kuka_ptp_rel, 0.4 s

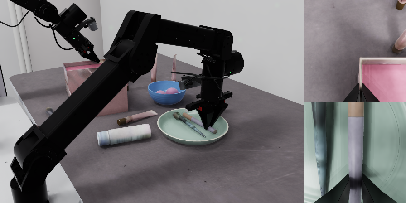R joints 2 144 131 -76 0 -89, 487 -285 21, 0 1 -100, 100 2 0, 13. L joints -12 86 54 -18 1 0, 383 223 111, 63 -13 -77, -21 -98 0, 2. Camera -55 -793 415, 52 75 -40, 82 -57 0

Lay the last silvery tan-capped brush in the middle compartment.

R: PTP_REL {A1 0.04, A2 -0.07, A3 1.75, A4 -1.91, A5 0.01, A6 0.04}
R: GRIP(0.8)
L: GRIP(0.0)
